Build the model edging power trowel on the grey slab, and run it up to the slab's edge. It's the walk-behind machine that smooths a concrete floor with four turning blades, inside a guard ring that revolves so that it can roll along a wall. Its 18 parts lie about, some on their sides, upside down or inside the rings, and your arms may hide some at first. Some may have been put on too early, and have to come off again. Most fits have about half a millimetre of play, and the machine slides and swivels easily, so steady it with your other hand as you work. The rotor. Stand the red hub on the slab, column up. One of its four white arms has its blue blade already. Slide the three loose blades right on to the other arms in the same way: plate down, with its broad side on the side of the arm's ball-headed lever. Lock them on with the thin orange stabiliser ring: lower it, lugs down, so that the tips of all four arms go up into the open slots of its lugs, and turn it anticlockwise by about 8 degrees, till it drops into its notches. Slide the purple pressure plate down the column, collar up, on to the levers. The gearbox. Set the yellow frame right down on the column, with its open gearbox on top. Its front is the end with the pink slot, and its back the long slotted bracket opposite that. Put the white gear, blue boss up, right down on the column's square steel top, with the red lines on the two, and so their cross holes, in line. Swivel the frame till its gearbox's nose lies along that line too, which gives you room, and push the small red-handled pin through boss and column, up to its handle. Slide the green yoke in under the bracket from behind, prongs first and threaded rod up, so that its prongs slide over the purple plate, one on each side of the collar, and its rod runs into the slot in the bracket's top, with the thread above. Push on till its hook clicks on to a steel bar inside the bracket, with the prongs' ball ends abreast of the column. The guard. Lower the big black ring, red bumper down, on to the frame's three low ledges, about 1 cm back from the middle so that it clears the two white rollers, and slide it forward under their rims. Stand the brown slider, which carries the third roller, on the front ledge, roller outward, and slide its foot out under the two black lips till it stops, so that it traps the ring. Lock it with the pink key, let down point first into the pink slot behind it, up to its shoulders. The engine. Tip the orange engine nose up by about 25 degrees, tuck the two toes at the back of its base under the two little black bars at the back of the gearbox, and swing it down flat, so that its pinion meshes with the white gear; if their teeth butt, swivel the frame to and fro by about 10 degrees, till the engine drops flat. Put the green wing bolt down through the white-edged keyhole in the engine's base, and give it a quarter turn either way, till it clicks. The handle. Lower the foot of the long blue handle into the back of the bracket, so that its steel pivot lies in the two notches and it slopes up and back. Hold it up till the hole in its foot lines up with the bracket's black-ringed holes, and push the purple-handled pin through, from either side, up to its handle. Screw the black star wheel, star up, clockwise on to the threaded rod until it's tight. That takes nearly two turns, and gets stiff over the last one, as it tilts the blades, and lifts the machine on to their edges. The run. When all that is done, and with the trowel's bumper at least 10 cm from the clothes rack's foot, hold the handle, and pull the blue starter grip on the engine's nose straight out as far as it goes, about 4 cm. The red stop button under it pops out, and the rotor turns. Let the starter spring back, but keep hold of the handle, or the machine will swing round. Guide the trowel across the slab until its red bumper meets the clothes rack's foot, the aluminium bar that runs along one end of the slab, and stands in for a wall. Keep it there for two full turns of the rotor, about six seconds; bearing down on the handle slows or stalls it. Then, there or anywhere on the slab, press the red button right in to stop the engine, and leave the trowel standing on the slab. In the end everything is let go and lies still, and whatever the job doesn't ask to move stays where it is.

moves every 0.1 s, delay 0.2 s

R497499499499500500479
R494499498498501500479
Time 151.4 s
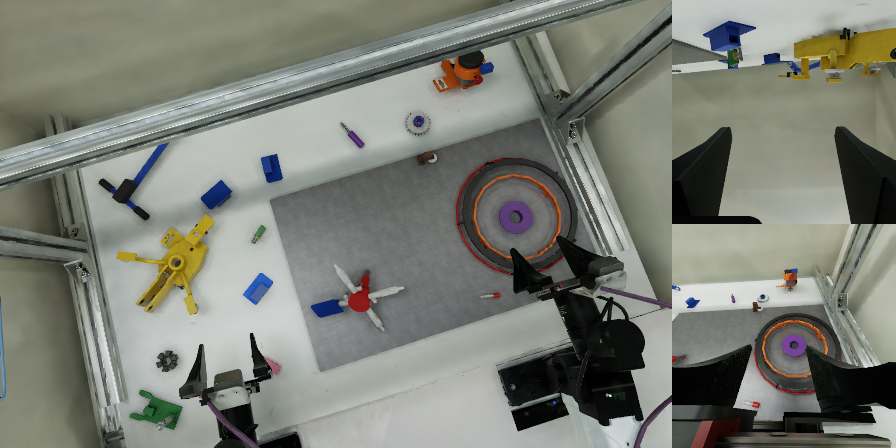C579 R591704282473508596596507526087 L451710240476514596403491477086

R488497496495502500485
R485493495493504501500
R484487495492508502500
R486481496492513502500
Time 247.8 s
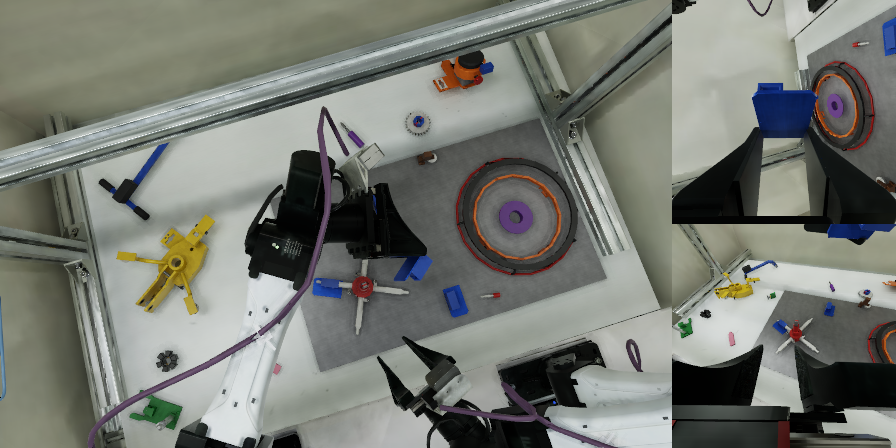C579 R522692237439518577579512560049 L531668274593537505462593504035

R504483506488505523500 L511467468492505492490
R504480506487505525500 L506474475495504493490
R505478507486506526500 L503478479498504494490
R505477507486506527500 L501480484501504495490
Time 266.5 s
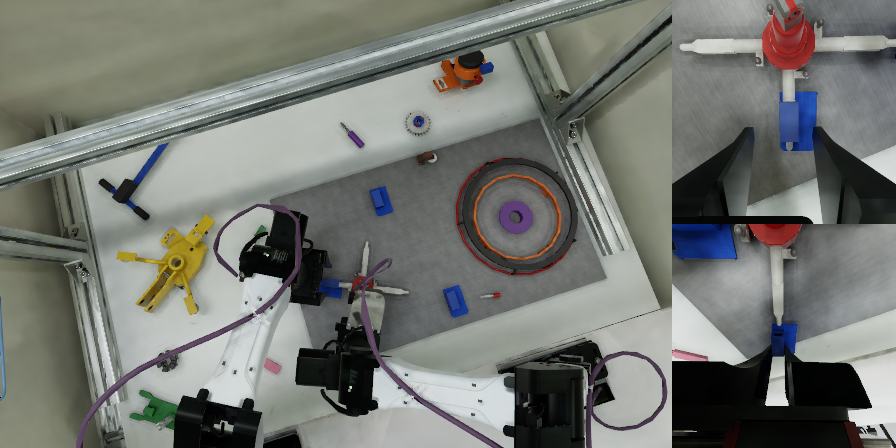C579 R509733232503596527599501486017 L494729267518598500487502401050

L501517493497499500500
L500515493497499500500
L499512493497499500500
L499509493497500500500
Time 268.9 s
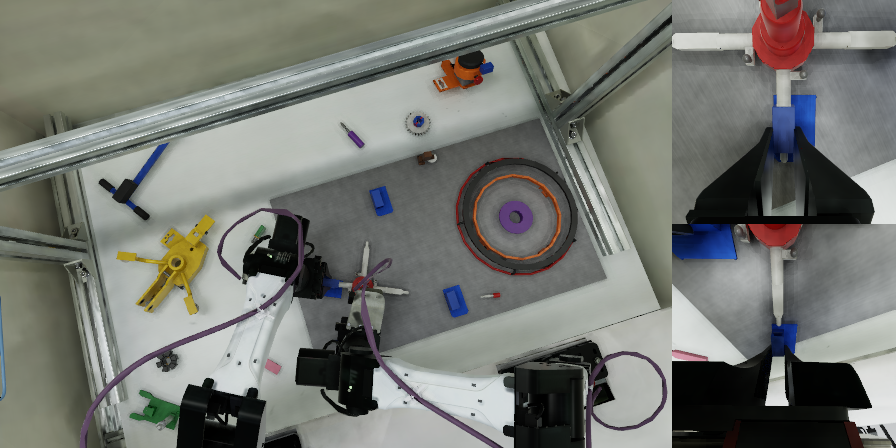C579 R509733233503596527599501486017 L494734266518598498487501401016

R502501505499500500490
R502501507498500499490
R502501508
R502501507
R501501504
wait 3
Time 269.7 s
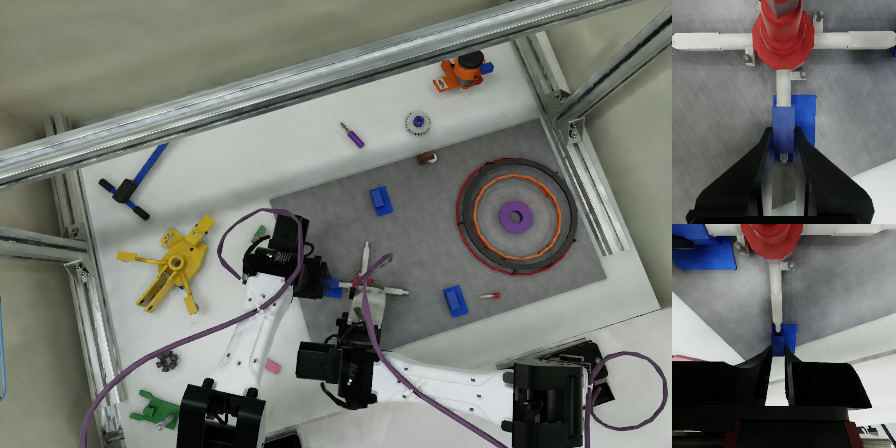C579 R509734234504596527599500485017 L494734266518598498487501401016

R501500502
R501500503498501500490
R501500504
R501500504
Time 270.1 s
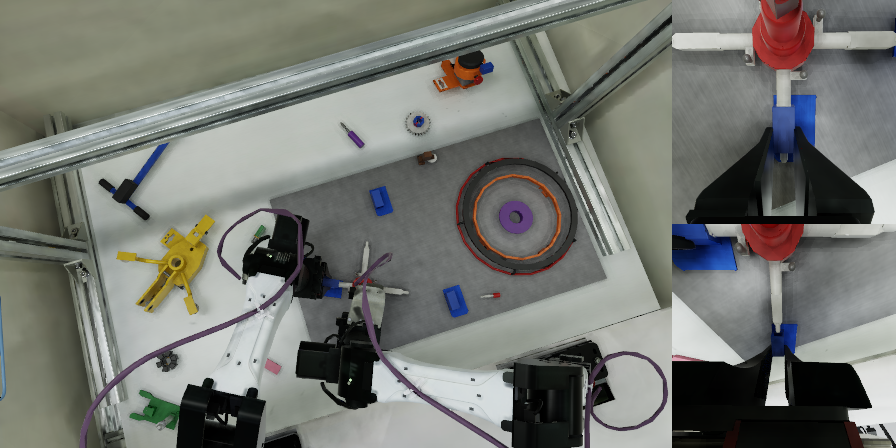C579 R509734235504596527599500485017 L494734266518598498487501401016

R501500503498502500490
R501500503
hold
hold
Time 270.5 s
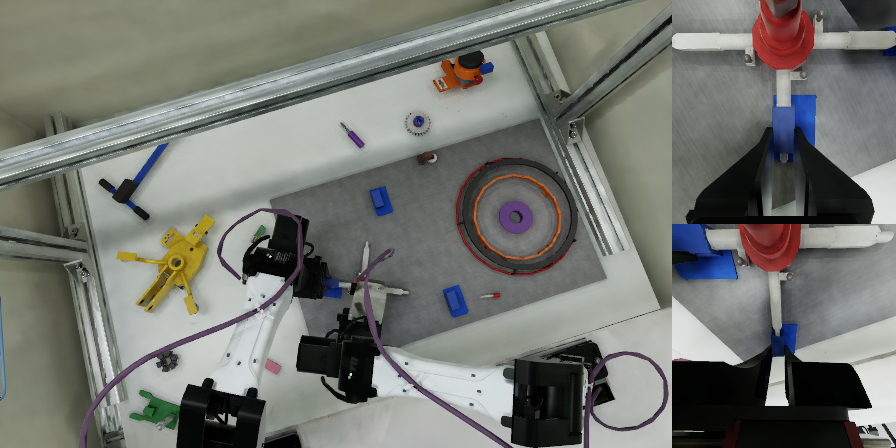C579 R510734237505596526599500484017 L494734266518598498487501401016

hold
hold
hold
hold
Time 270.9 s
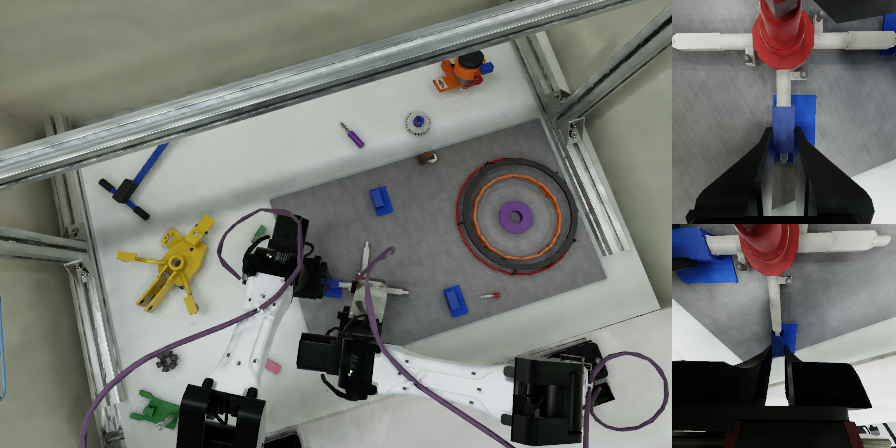C579 R510734237505596526599499483017 L494734266518598498487501401016

hold
hold
hold
hold
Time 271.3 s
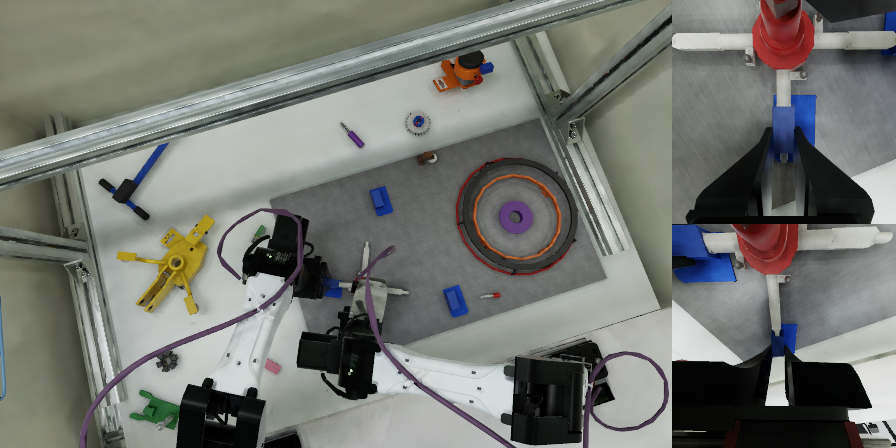C579 R510734237505597525598499483017 L494734266518598498487501401016

R500500503
R500500506
R500500511501499501490
R501500514
R500500516501498501490
R501500517502498501490
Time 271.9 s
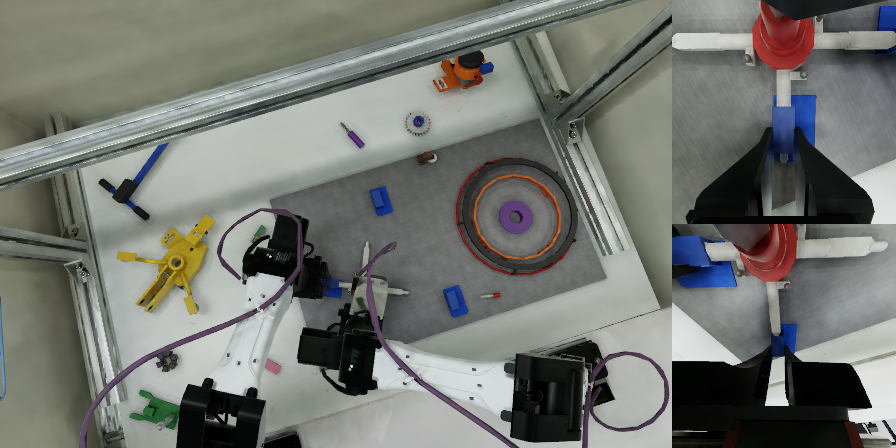C579 R510734238505597524598499483017 L494734266519598498487501401016

R501500513502498501490
R500500512502498501490
R500500511502498501490
R500500512502498501490
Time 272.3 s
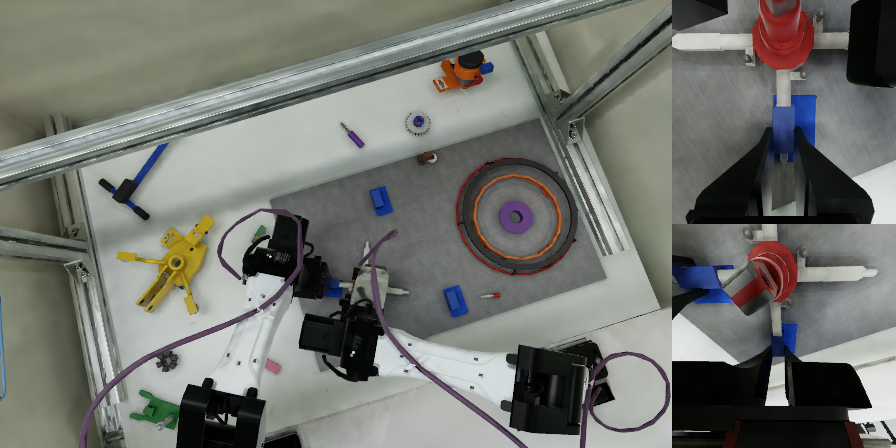C579 R511734242505597524599499484017 L494734266519598498487501401016

R499500511502498501490
R499500510503498501490
R499500511503499502490
R499500511503499502490
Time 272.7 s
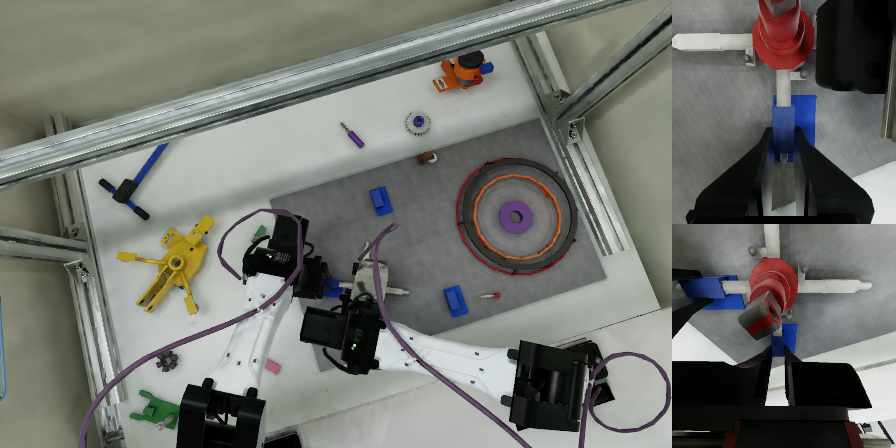C579 R511734245505597524599499485017 L494734266519598498487501401016

R499500510503500502490
R498500508503500502490
R498500507503500502490
R498500506503500502490
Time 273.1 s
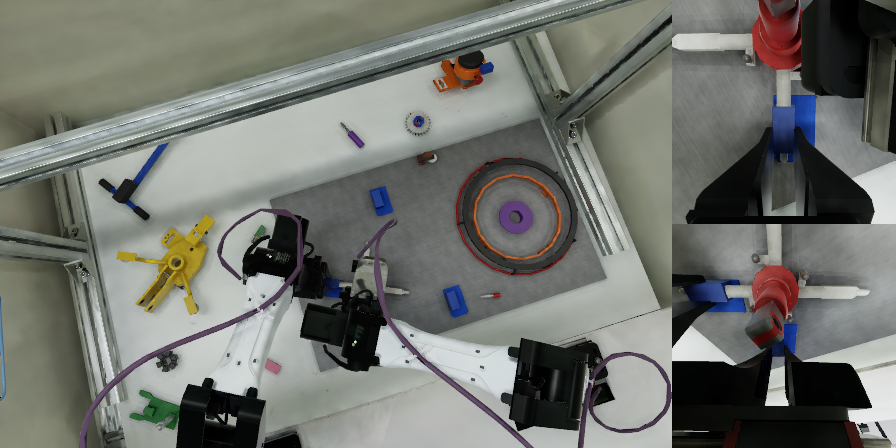C579 R511734246505597524599499486017 L494734266519598498487501401016

R498500505503500502490
R498500505503500502490
R499500504
R499500503
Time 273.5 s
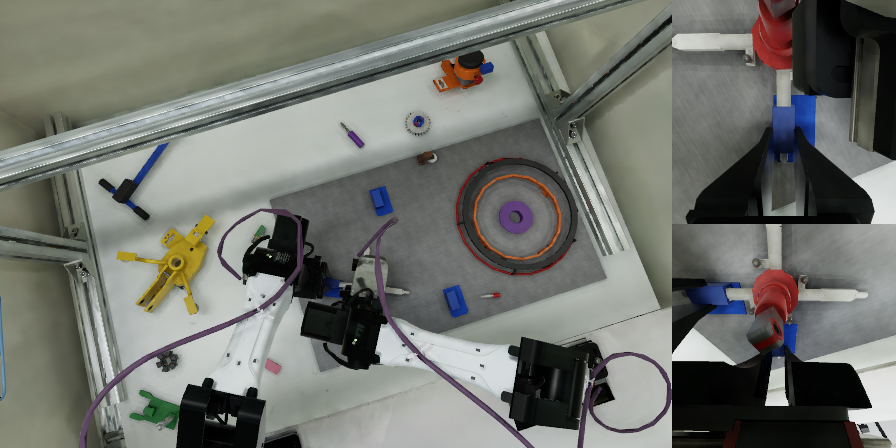C579 R511734246505597525599499486017 L494734266519598498487501401016

R499499503
R499499503
R499499503
R500499501501500500490
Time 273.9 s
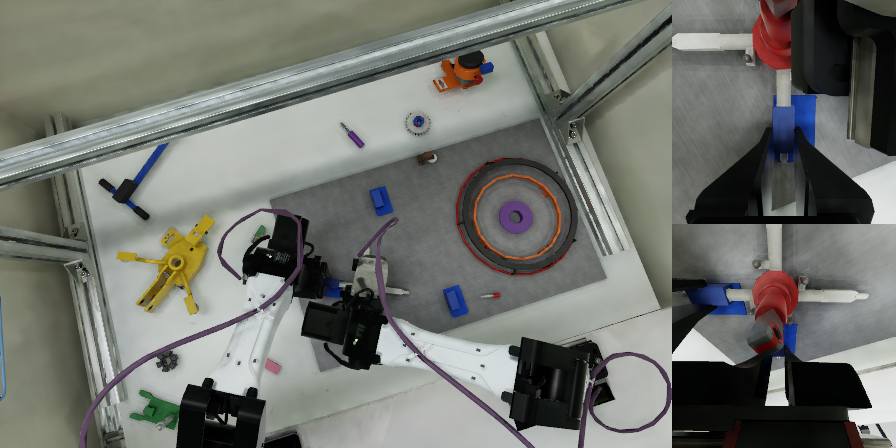C579 R511734247504597525599499486017 L494734266519598498487501401016

R500499499
R500498497
R500498495500499499490
R500498495500499499527
R500498495500499499527
R499498495500499500525
R500498494
R501498495
R501498495
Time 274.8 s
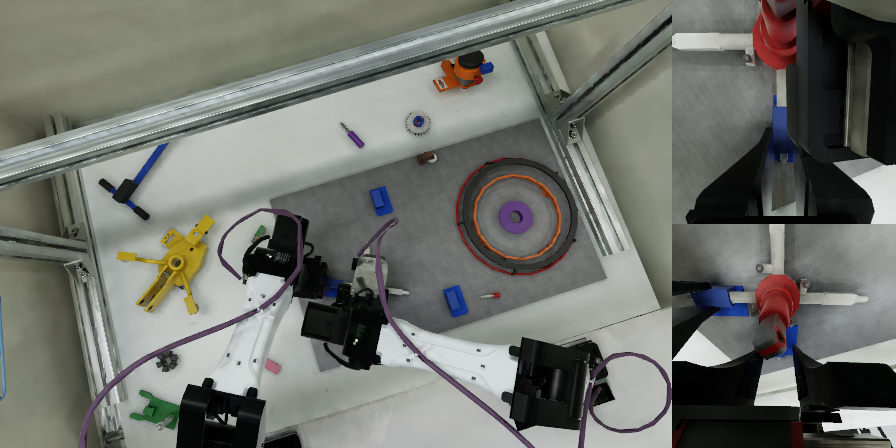C579 R511734247504596526599500486043 L494734266519598498487501401016

R501498495
R501498495
R501498496
R501494496
R501490496
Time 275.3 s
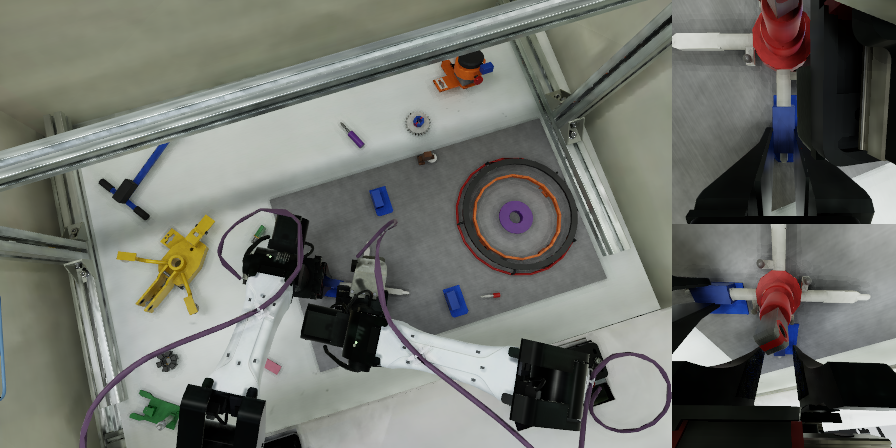C579 R511734246503596526599500487043 L494734266519598498487501401016

R500480495
R497471494
R495466494
R496465495499502503500
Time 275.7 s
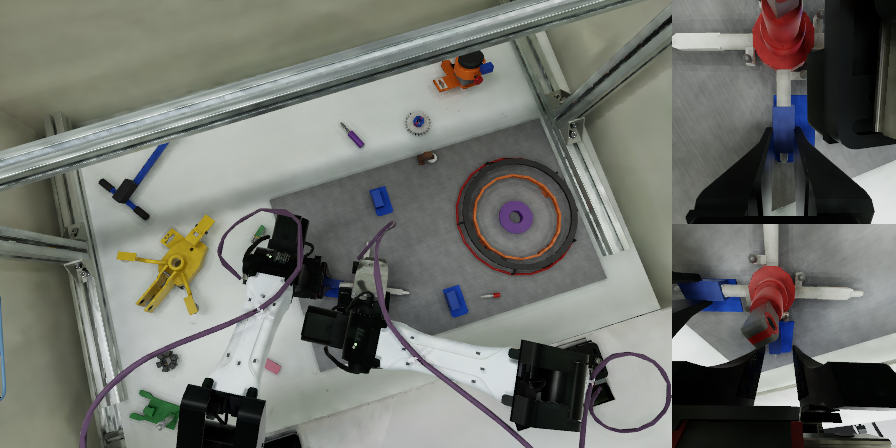C579 R512733245506596526599497488043 L494734266519598498487501401016

R502469504500502505500
R508473512500503507500
R516468527502503513500
R524463540503504518500
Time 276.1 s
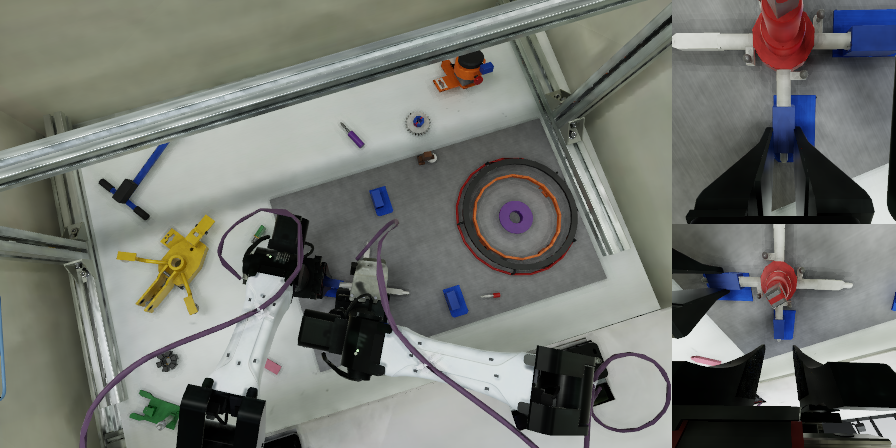C579 R511725245504596526599500488043 L494734266519598498487501401016

R526460550504503522500
R521457552505502525500
R511466541505499522500
R504477531504497518500
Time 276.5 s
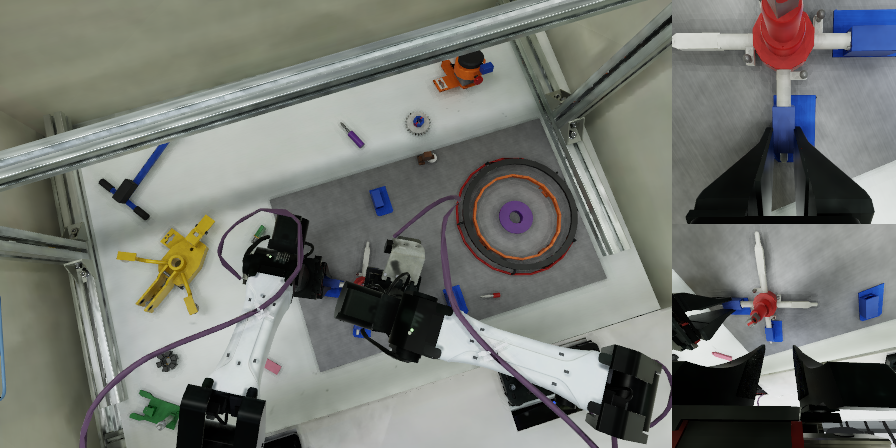C579 R521714255492595529597513482043 L494734266519598498487501401016

R496489517502496511500
R493498509501496507500
R492500505501497505500
R493500504501497504500
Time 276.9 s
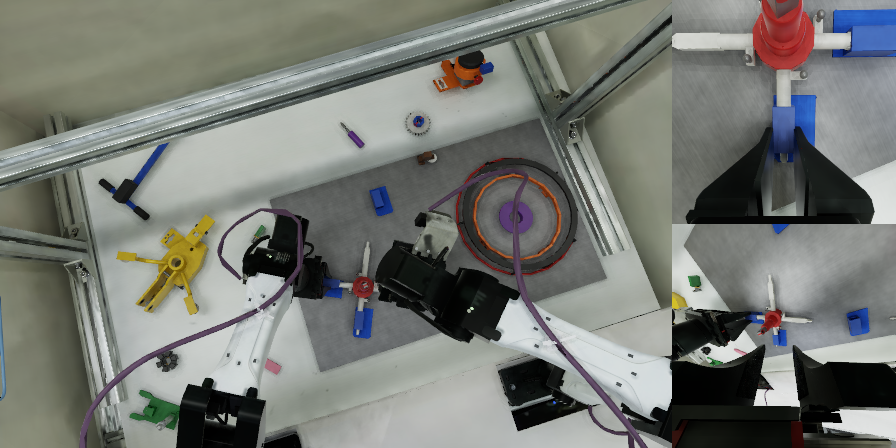C579 R526706264479592533594528482043 L494734266519598498487501401016

R494500504500498504500
R494499504500499504500
R495500504500499503500
R497500504
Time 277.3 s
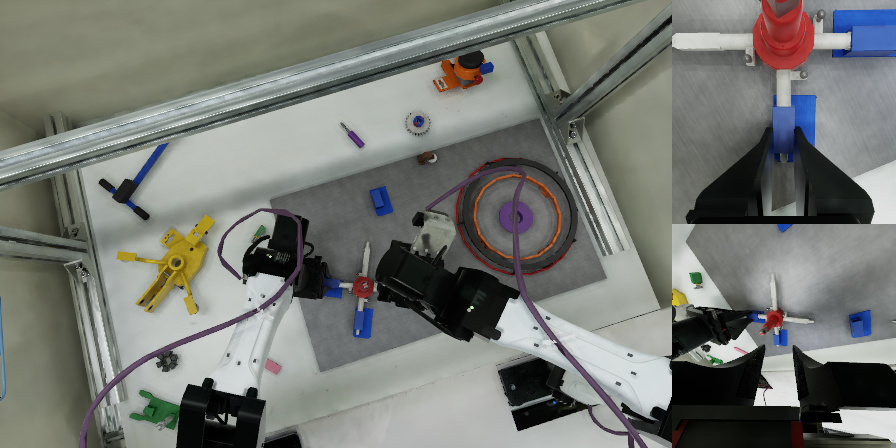C579 R525706264477592532594529484043 L494734266519598498487501401016

R498500502
hold
hold
hold
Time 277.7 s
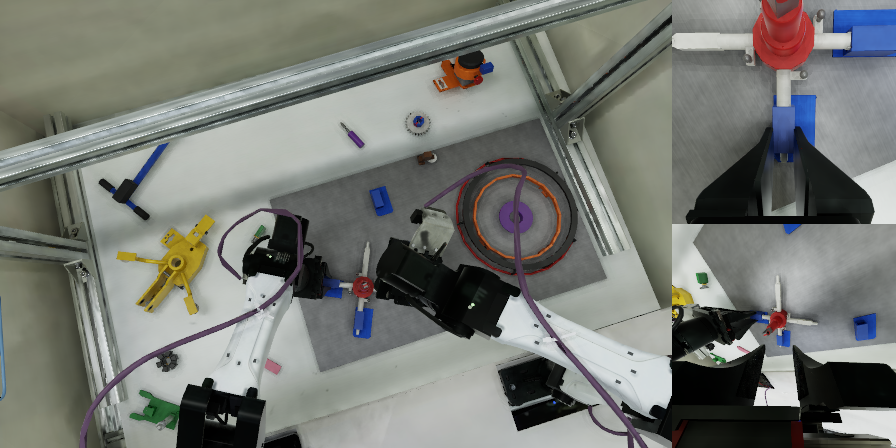C579 R523706265474591532594532485043 L494734266519598498487501401016

L501499503500504501490
L502499506500509501490
L503499511500517501490
L504499514500523500490
L505499515501527500490
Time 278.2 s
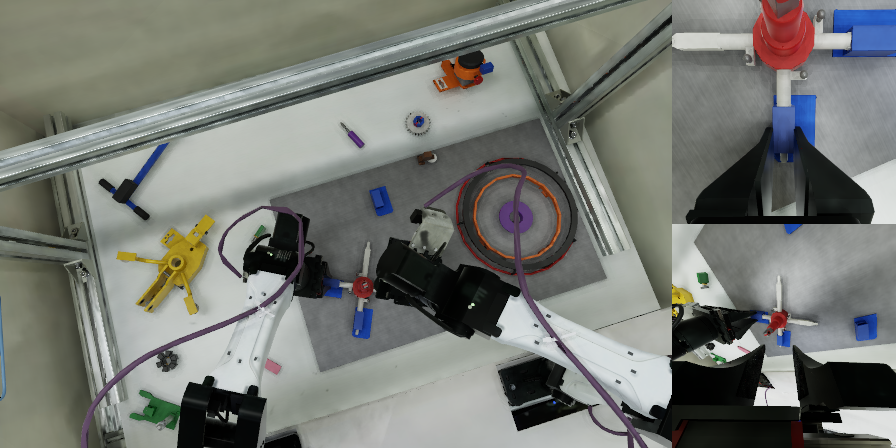C579 R523706265474591532594532485043 L495734267518598497484500401016

L506499514501527500490
L505499509501522500490
L505499506501520500490
L504499505500518500490
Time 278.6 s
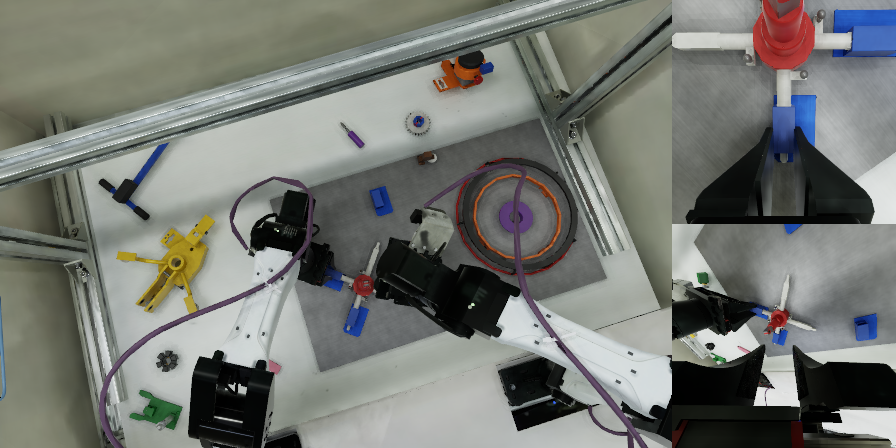C579 R523706265474591532594532485043 L496734272517598493463500407016

L504499505500519501490
L503499504500515501490
L503499503500515501490
L503499503500516501490
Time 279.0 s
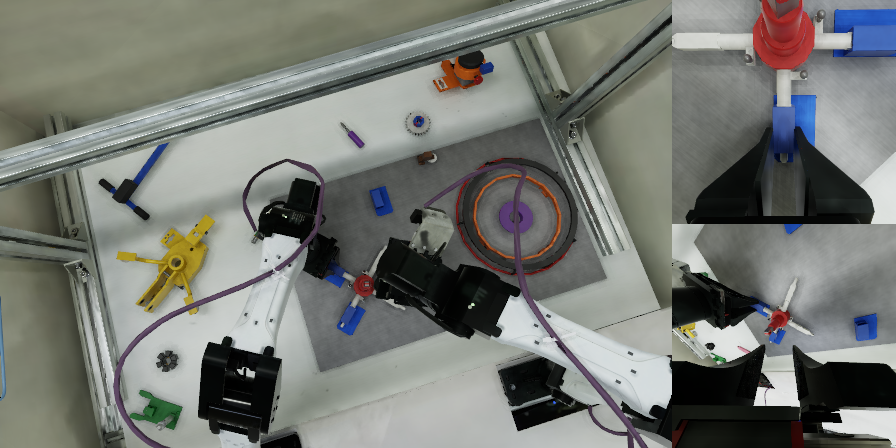C579 R523706265474591532594532485043 L498734274516598491448501414016

L502500503499513501490
L501500501499509500490
L499500499499505500490
L498500498499504500490
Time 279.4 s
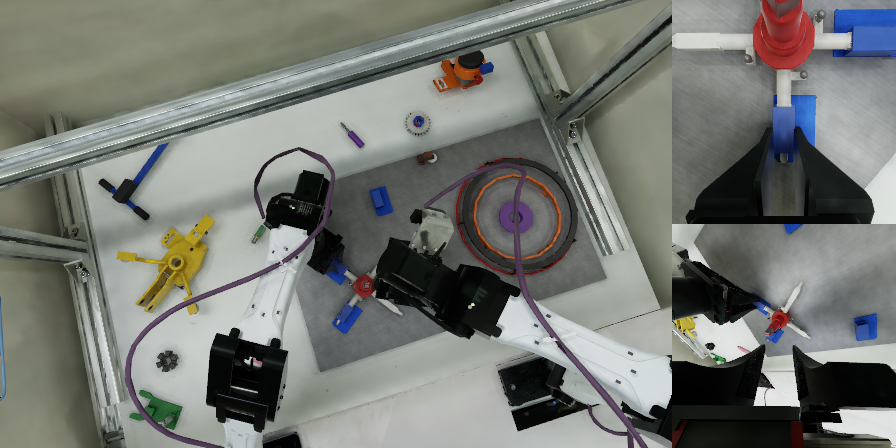C579 R523706265474591532594532485043 L499734276515598490439501421016

L499500499500503500490
hold
hold
hold
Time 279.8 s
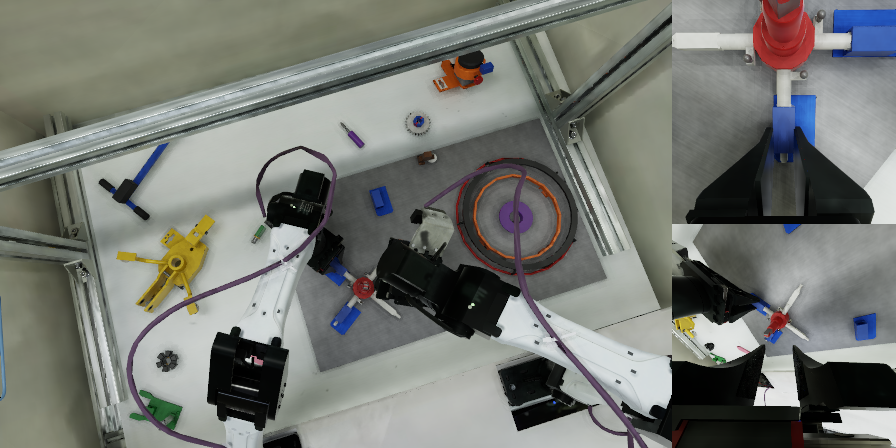C579 R524706265474591532594532485043 L499734275515598489437501422016

hold
hold
hold
hold
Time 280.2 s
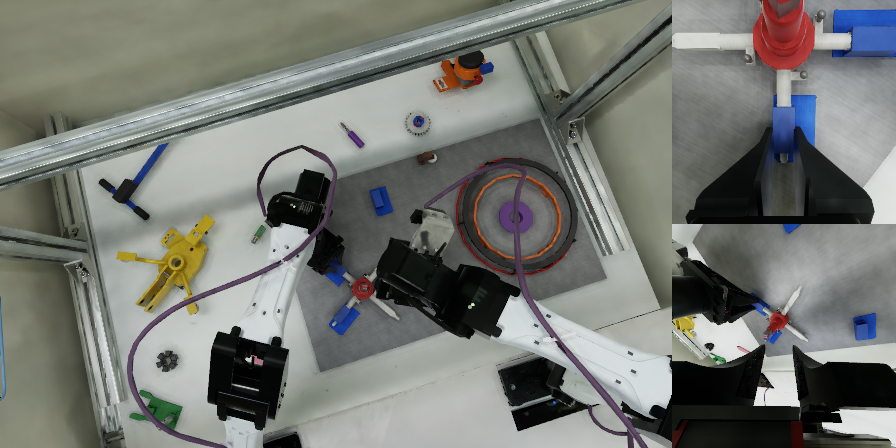C579 R524706265474591532594532485043 L499734275514598489436501424016

R509506497503497498500
R519511494505494495500
R530517491507490492500
R533512491511486493500
R527505494512486496500
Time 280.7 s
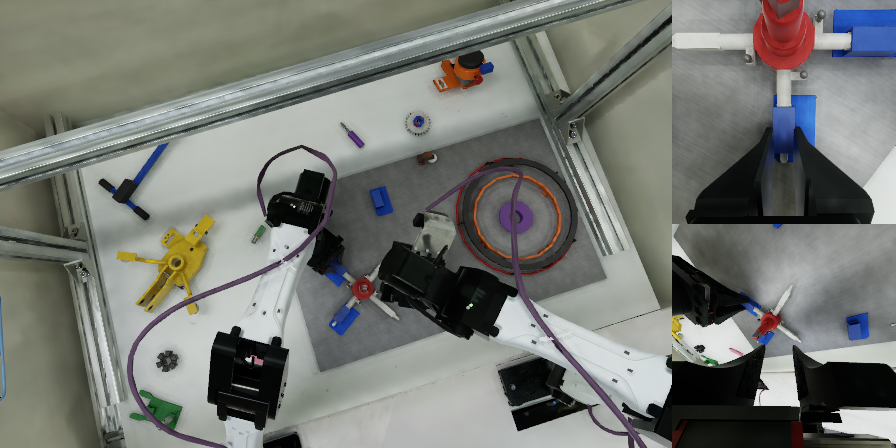C579 R528711263479593531596526486043 L499734275514598489435501424016

R527506495513485496500
R527509495513484495500
R528512496513484494500
R527511496513485494500
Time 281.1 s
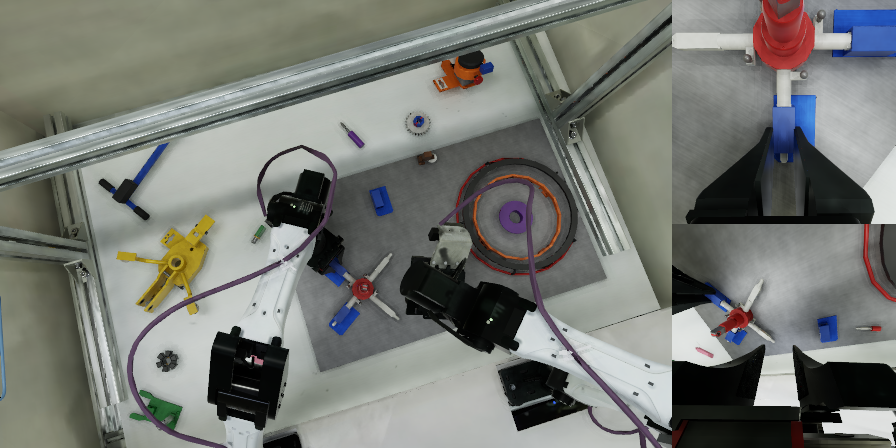C579 R540716259484593534598518498043 L499734275514598489435501424016

R522508498513485495500
R518506499512487496500
R515504500511489497500
R508501502509491499500
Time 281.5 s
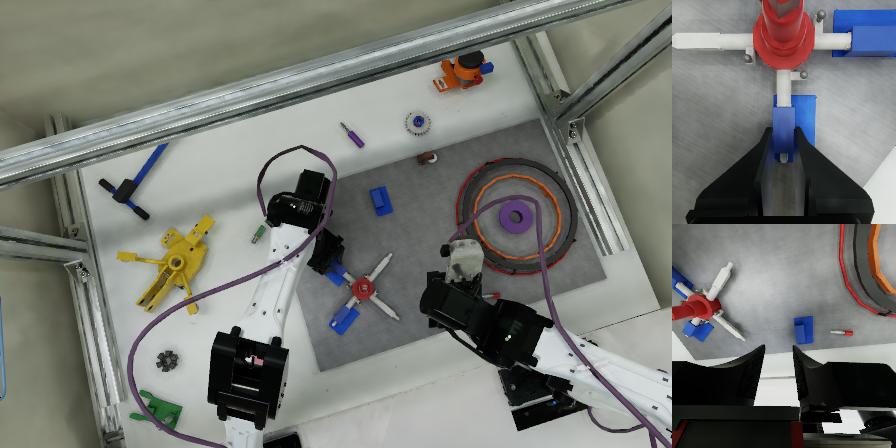C579 R551722256487591539599509512043 L499734275514598489435501424016

R506500503508492499500
R503499503507493500500
R504500502506494500500
R503500501506494500500
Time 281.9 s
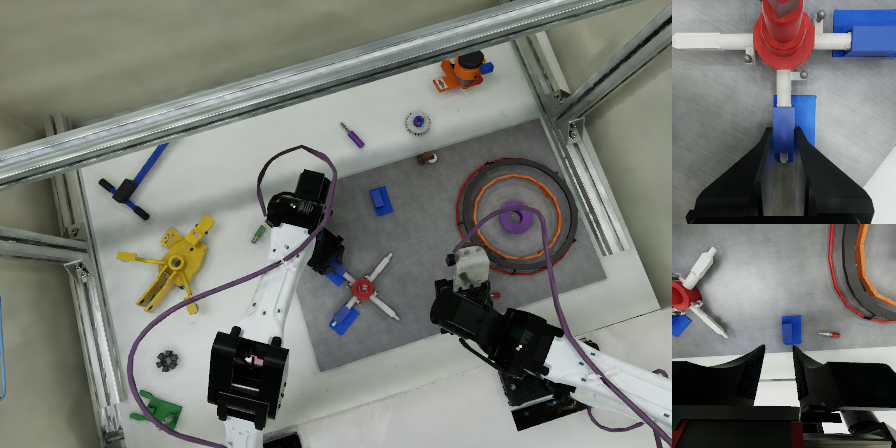C579 R556724255488590542598504520043 L499734275514598489435501424016

R503499501506495500500
R502499501506495500500
R502500502506495500500
R500499502505496501500
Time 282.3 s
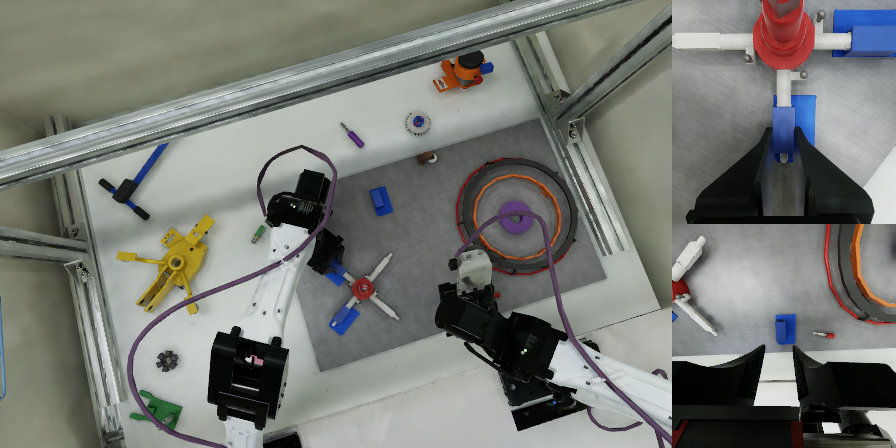C579 R559725254489589544597501523043 L499734275514598489435501424016

R498497503505497501500
R496495503504497502500
R495495504504497502500
R495495503504498502500
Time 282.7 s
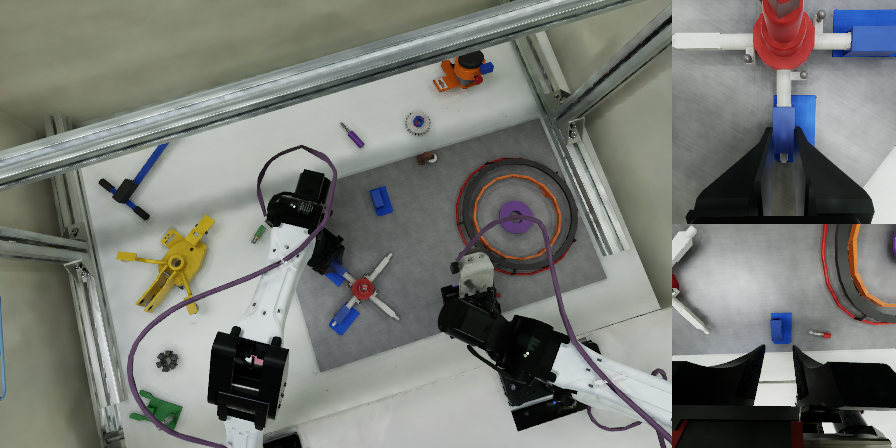C579 R560726254489589545597499525043 L499734275514598489435501424017

R495495503504498502500
R495496503503499502500
R497497502
R498499502
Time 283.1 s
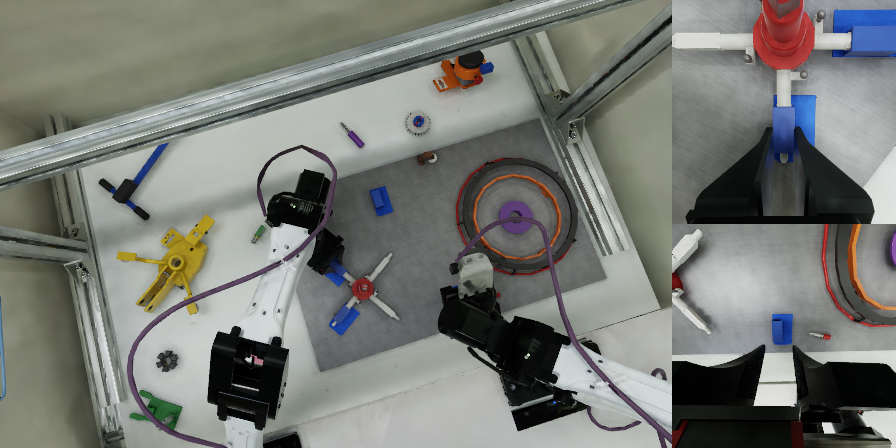C579 R560726254488588546596499527043 L499734275514598489435501424017

hold
hold
hold
hold
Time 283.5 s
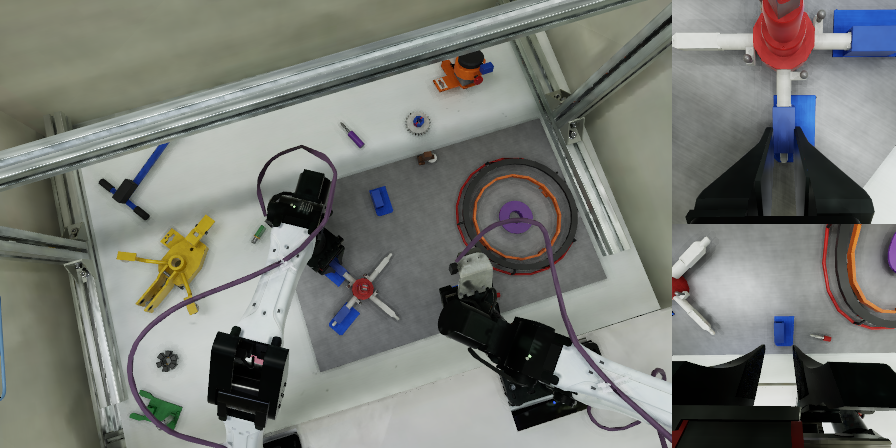C579 R559725255487587548596500527043 L499734275514598489435501424017

R500506503
R499511506
R499511506
R499514506
R499513507
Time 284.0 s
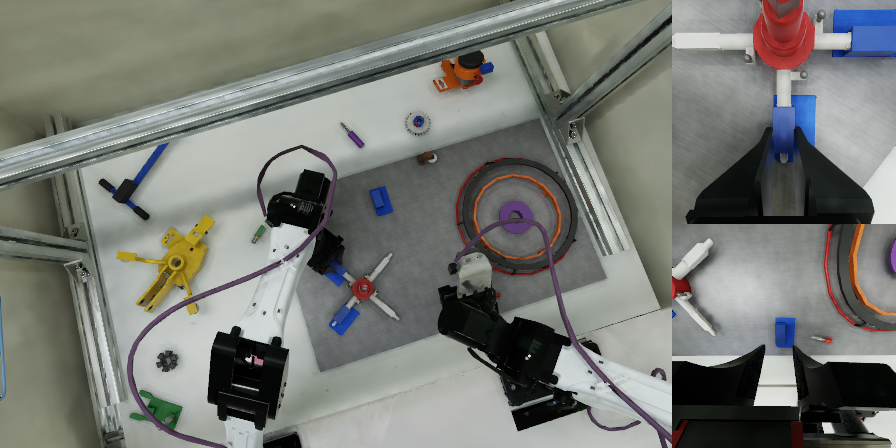C579 R558726255486586548596500528043 L499734275514598489435501424017

R499514507
R499513506
R498511505
R498510504
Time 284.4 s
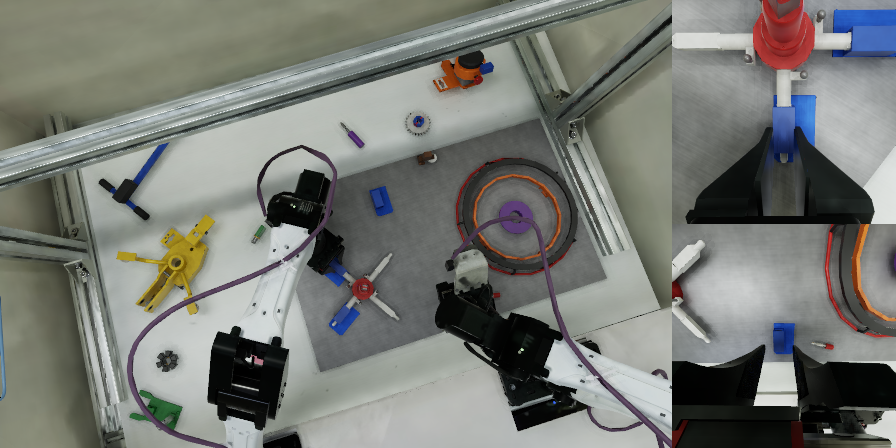C579 R558729257487586549596499528043 L499734275514598489435501424017

R499511504
R499512503
R500510502
R499508500
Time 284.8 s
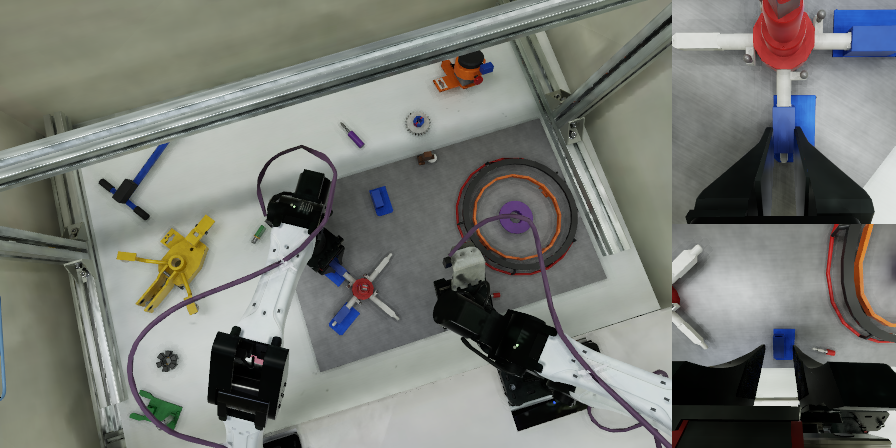C579 R558731259487586550596499528043 L499734275514598489435501424017

R500506499
R500505498497500501500
R501506498497500501500
R501506498497500500500
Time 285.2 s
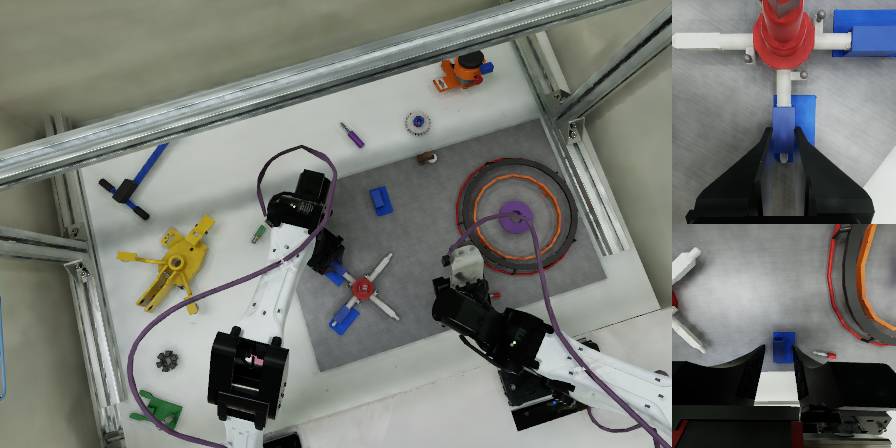C579 R557732260486585550596499528043 L499734275514598489435501424017

R501504498
R500502498
hold
hold
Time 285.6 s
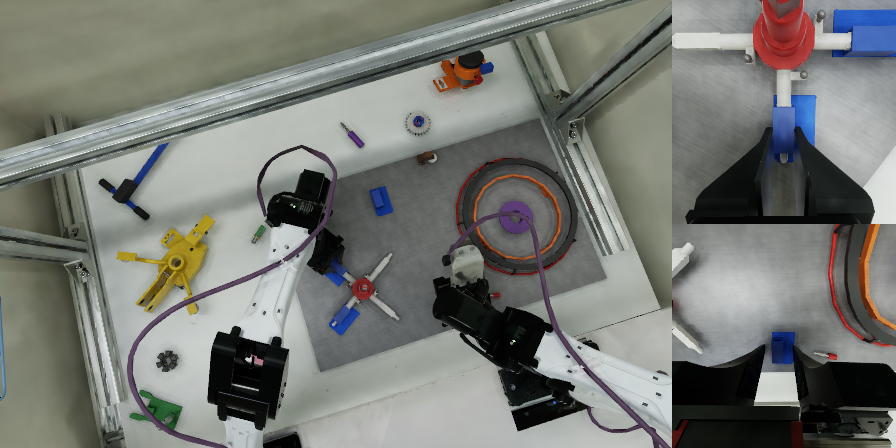C579 R558733259487586549596500528043 L499734275514598489435501424017

hold
hold
R500500500500500500460
R500500500500500500460
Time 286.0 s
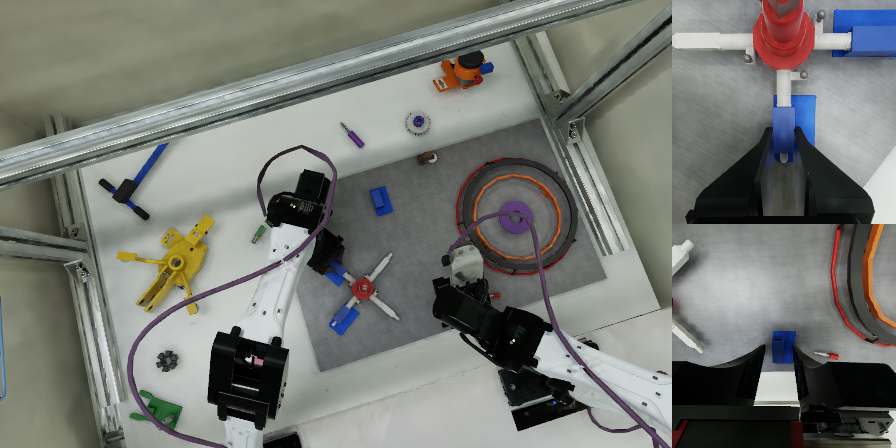C579 R558733259486587548596500528043 L499734275514598489435501424017

R500500500500500500470
R500500500500500500484
R500500500500500500484
R500500500500500500484
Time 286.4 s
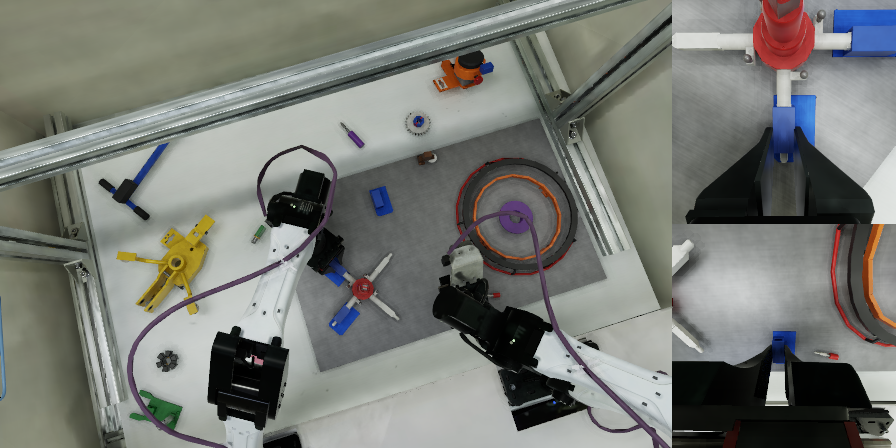C579 R558733259486587548596500528017 L499734275514598489435501424017

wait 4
R500495500
R500490500
R499485499
R498480498500498500490
R489480494501493501490
R481482489501489502490
R471487481501482502490
R465489475501476502490
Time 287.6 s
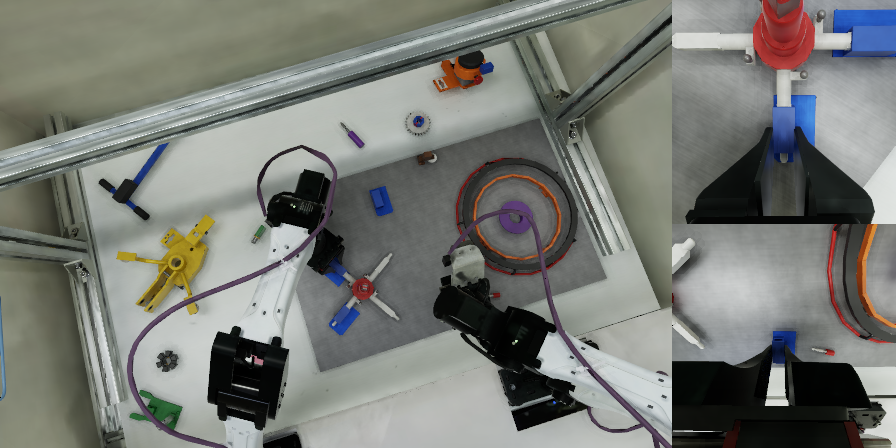C579 R558731258487587547596499529017 L499734275514598489435501424017

R460490473501473502490
R458490474501472503490
R465490483501480504490
R466489484501482505490
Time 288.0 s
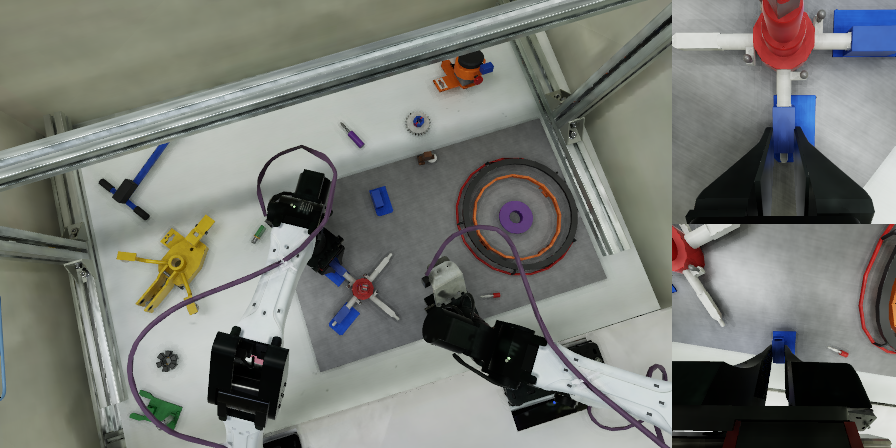C579 R551730251478588542587498550017 L499734275514598489435501424017

R467489486501483505490
R468489485501483504490
R469490486501484505490
R472491488501487505490
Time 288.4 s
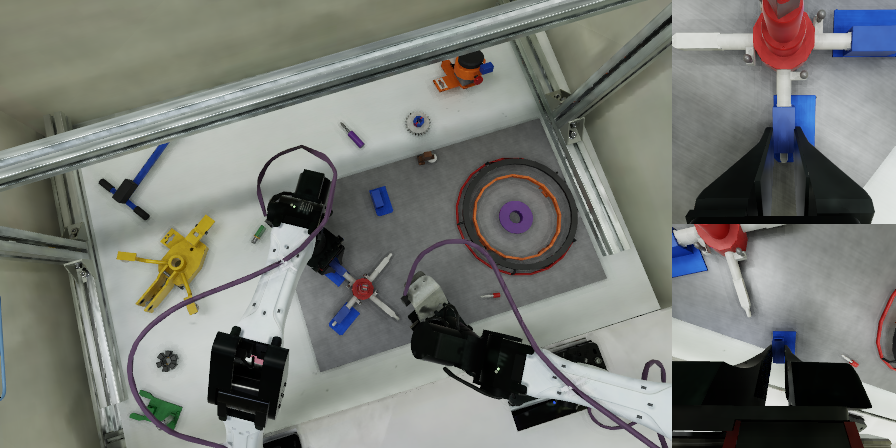C579 R544730246471588537576498564017 L499734275514598489435501424017

R476491492501490505490
R479494495501493505490
R482496499501496505490
R483497500501498505490
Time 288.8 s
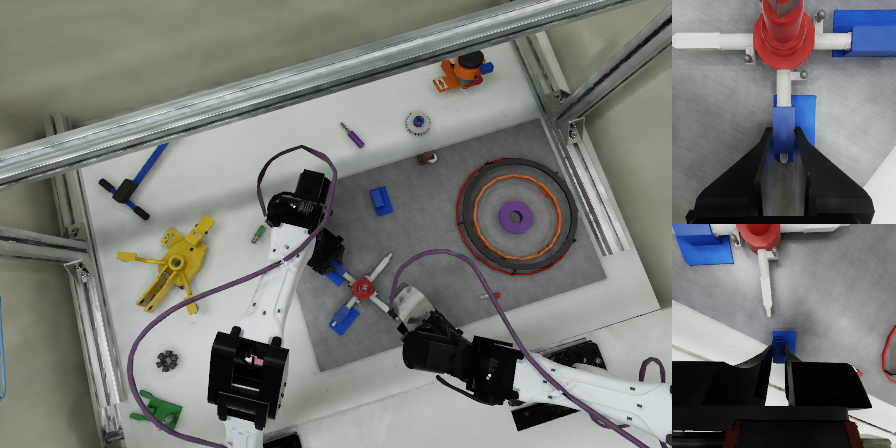C579 R540731243467588533569498573017 L499734275514598489435501424017

R485500500501498504490
R486502500501499504490
R487503501501499504490
R489501500501499504490
